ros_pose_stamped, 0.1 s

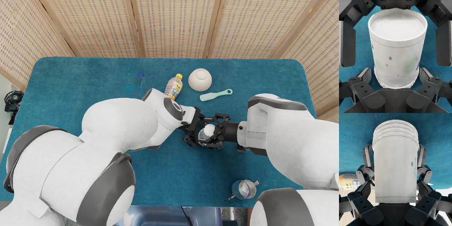R 478 -142 81, 25 79 -56, -95 30 0, 85. L 473 -157 13, -24 -73 -64, -95 31 0, 85. Camera 214 -22 867, 39 3 -92, 4 -100 -1
right_pose: {position: {x: 0.4778, y: -0.1418, z: 0.0806}, orientation: {x: -0.524, y: 0.712, z: 0.277, w: 0.376}}
right_gripper: {position: 0.0849}
left_pose: {position: {x: 0.4734, y: -0.1567, z: 0.0132}, orientation: {x: 0.533, y: -0.733, z: 0.247, w: 0.343}}
left_gripper: {position: 0.0850}

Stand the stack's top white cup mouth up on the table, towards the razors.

right_pose: {position: {x: 0.4770, y: -0.1437, z: 0.0828}, orientation: {x: -0.522, y: 0.712, z: 0.277, w: 0.378}}
left_pose: {position: {x: 0.4721, y: -0.1542, z: 0.0168}, orientation: {x: 0.533, y: -0.733, z: 0.247, w: 0.343}}
